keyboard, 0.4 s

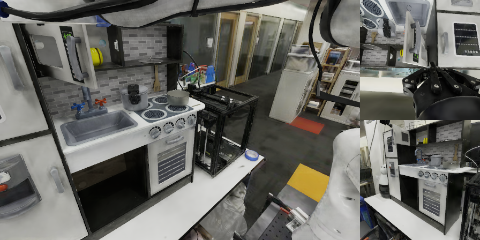R -286 -9 411, -57 49 65, -75 1 -66, 0. Camera 356, 2 46 89, 100 -3 0

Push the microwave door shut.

> d18 f19 w33
